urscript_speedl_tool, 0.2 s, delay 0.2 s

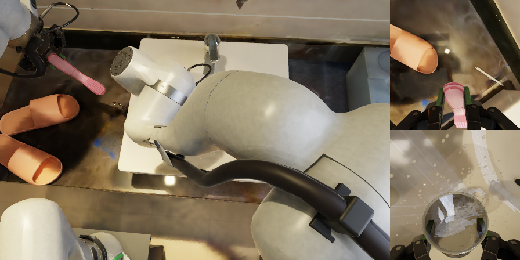R -19 821 338, 45 89 -1, 57 -28 77, 69. L -408 683 457, -8 98 20, 62 -11 78, 32. Camera 918, -4 94 34, 100 4 0

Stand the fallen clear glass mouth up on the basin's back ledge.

speedl(in_tool([0.000, 0.000, 0.000, 0.00, 0.00, 0.00]), a=5) # right
rq_move(174) # right
speedl(in_tool([0.000, 0.000, 0.000, 0.00, 0.00, 0.00]), a=5) # left
rq_move(255) # left
